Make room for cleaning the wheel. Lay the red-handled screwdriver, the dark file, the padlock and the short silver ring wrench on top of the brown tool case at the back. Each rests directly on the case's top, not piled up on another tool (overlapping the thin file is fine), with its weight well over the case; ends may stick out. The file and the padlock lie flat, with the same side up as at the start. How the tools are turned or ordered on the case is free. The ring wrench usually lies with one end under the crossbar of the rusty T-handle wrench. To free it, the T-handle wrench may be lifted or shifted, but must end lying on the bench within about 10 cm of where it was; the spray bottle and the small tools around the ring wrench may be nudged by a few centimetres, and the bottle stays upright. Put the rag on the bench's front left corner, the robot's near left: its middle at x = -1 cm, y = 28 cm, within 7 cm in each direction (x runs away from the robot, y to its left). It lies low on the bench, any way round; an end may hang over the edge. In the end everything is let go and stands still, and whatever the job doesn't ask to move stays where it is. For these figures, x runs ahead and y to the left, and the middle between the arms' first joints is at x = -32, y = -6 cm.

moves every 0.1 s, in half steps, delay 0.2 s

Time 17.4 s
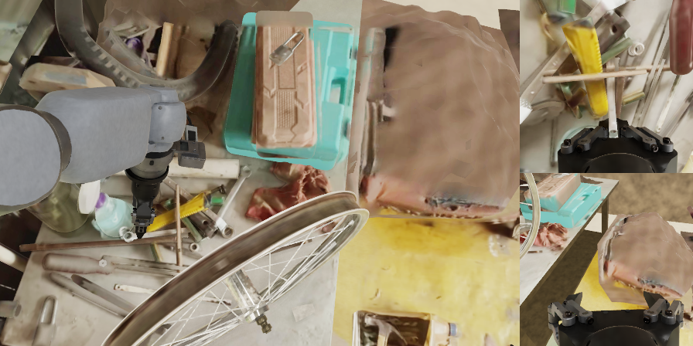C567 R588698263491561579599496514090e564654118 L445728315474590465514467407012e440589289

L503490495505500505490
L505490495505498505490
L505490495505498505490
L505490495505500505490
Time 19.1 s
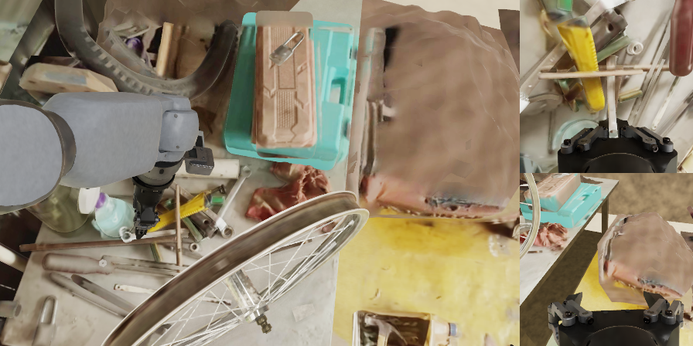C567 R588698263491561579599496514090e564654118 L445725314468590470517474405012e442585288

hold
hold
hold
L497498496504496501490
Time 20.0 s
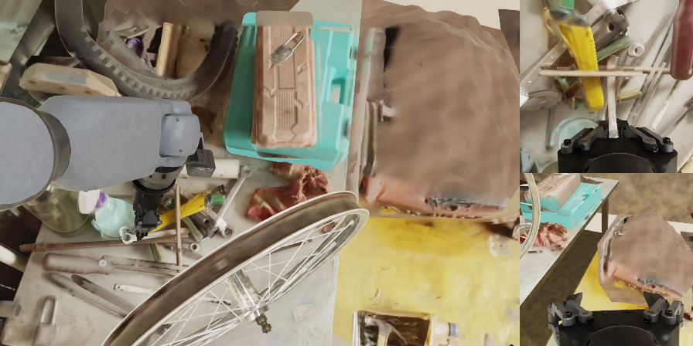C567 R588698263491561579599496514090e564654118 L445725313467591474523481405012e443581287

L478488485516488512490
L471488482516488512490
L471486478516488512490
L471484478516488512490
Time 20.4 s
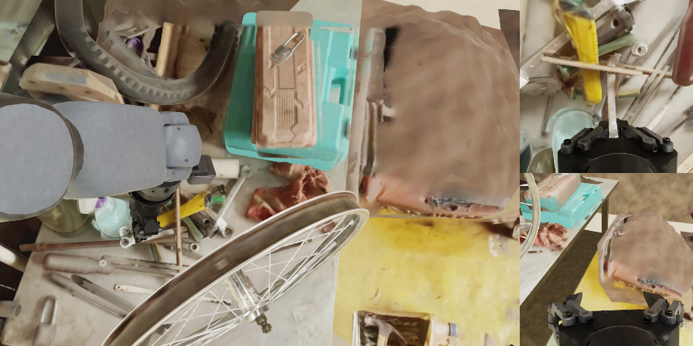C567 R588698263491561579599496514090e564654118 L444723311464592481532493406012e449574284

L477470481515490506490
L482458484516494502490
L498446500514500496490
L513442508507508495490
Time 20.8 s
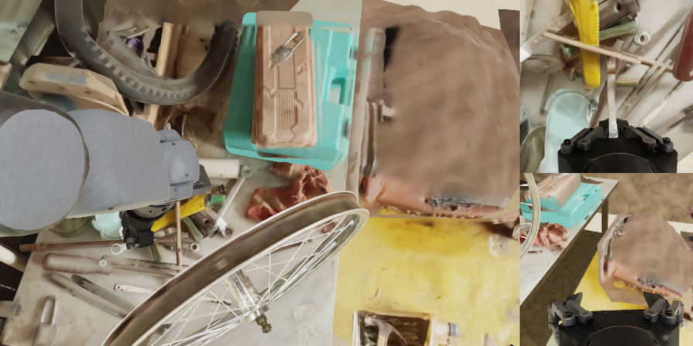C567 R588698263491561579599496514090e564654118 L441718309462592490539507408012e453566280

L533444524503512495490
L548446530499514496490e502472482
L570454553495526495490e509490491
L582460572495536493490
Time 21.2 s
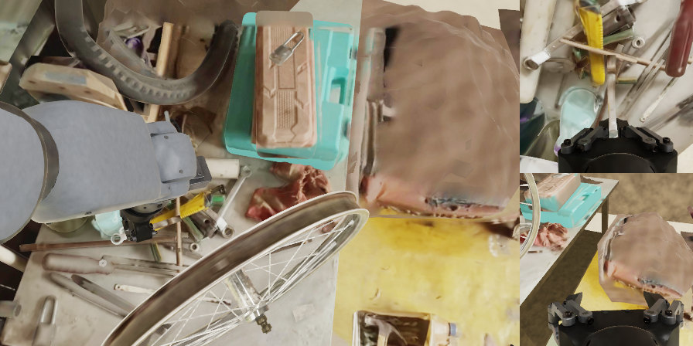C567 R588698263491561579599496514090e564654118 L448707311465594495532507406012e452558275

L590466583495536495490
L590472583495534497490
L592474586500526498490
L594474584502522498490
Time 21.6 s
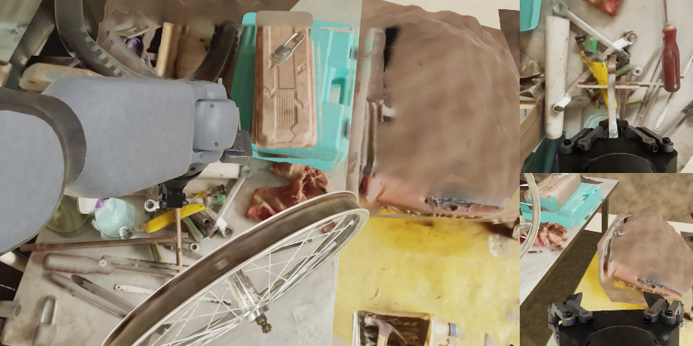C567 R588698263491561579599496514090e564654118 L465699326468595499507501400012e455560276

L592474580504518497490
L589474579505516495490
L587476575505514493490
L584478571505512491490
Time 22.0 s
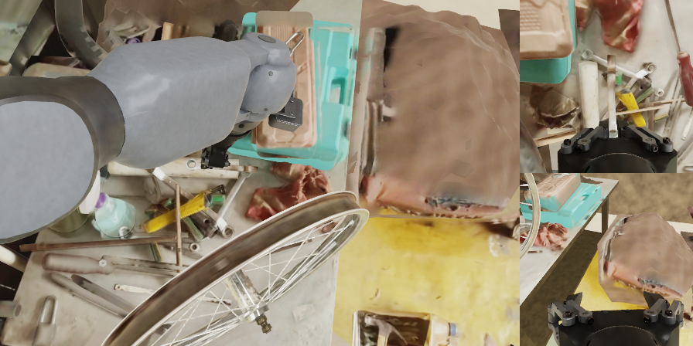C567 R588698263491561579599496514090e564654118 L481694339468595504493502400012e455569281

L580484568507512489490
L577488562506510487490
L564500552504508487490
L557510545502506486490
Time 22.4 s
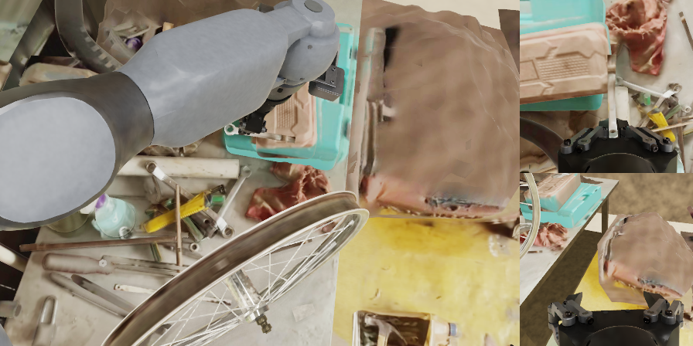C567 R588698263491561579599496514090e564654118 L497690353474596511483507402012e456582286

L539524531501504490490
L529536520501502492490
L515540508
L504536499
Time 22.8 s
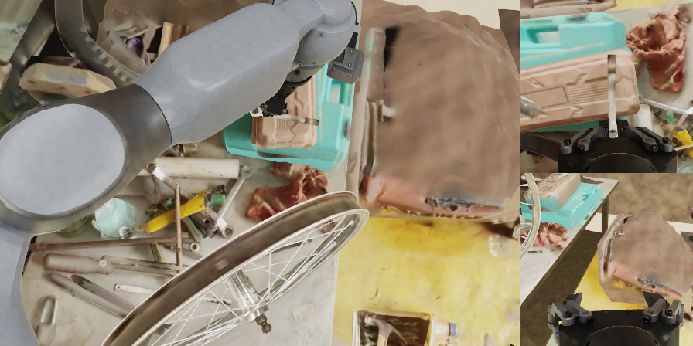C567 R588698263491561579599496514090e564654118 L508692362482597516478511403012e457596289

L496524499
L494514503
L494508503500498502515
L494504503500498500515
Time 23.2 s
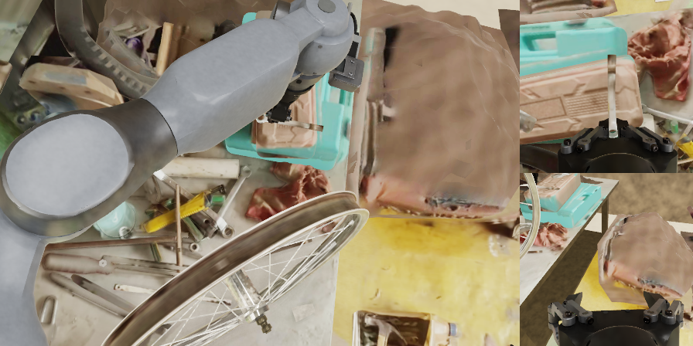C567 R588698263491561579599496514090e564654118 L509697362483597515478511403012e457603289

L496504501500498500513
L492504503500500500505
L492504501
L492504501
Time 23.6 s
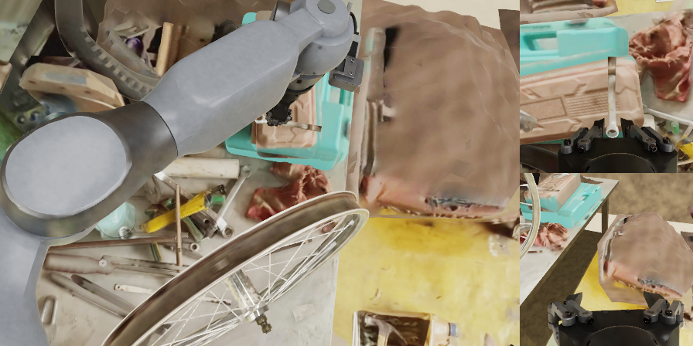C567 R588698263491561579599496514090e564654118 L509697362483597515478511403025e456604290

L494504501e504494499
L496504501e506494499
L493500505
L494500503
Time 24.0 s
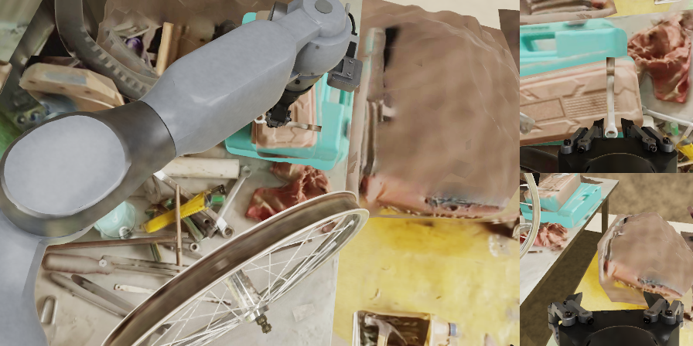C567 R588698263491561579599496514090e564654118 L509698362484598514478511403026e456603290

L494500503
L494502503
L494502503
L494502503
L494502501
L494502501
L494502501
L492502503
L492502503
L492502503
L495476497
L499452490500498500500
L479454465490492489500
L457476439479486481500
